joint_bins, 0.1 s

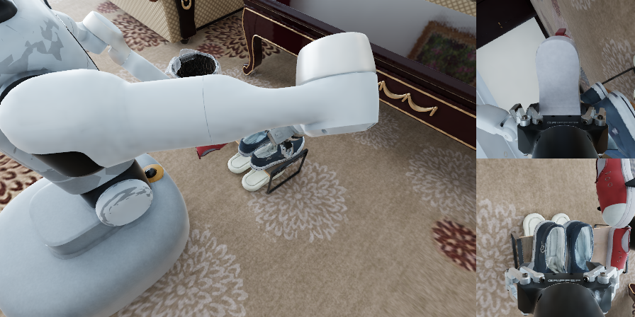R joints 43 54 -114 82 -23 27 -5, 507 -185 259, 14 41 -90, 13 89 43, 100. L joints 10 -54 72 -60 74 -5 -63, 401 -54 272, 2 -100 0, 47 1 -88, 77. Camera 11 -527 1003, 39 42 -82, 74 -68 1

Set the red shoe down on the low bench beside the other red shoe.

127 116 128 135 117 123 145 254 131 127 126 129 122 128 125 91
